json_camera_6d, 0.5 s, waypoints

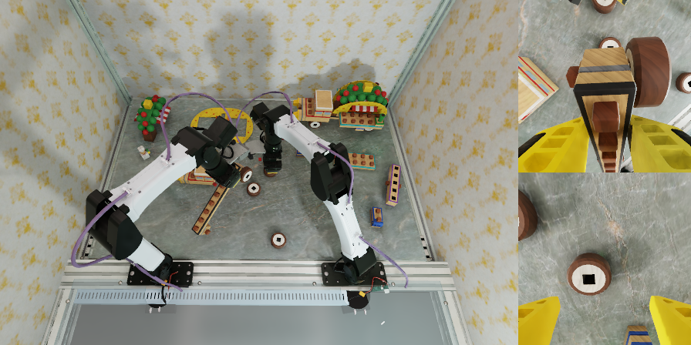R 42 -49 1049, -3 46 88, -8 -88 46, 78. L -93 14 873, 25 34 91, 74 53 -41, 31. Camera 954, 1 -49 -87
{"right": {"position": [0.042, -0.049, 1.049], "rotation": [-0.996, 0.055, -0.067, -0.080, -0.884, 0.461], "gripper": 0.078}, "left": {"position": [-0.093, 0.014, 0.873], "rotation": [0.622, -0.773, 0.123, 0.742, 0.532, -0.407], "gripper": 0.031}}

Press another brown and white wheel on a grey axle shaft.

{"right": {"position": [0.047, -0.039, 1.044], "rotation": [-0.997, 0.069, -0.043, -0.082, -0.863, 0.499], "gripper": 0.078}, "left": {"position": [-0.093, 0.014, 0.873], "rotation": [0.622, -0.773, 0.123, 0.742, 0.532, -0.407], "gripper": 0.000}}
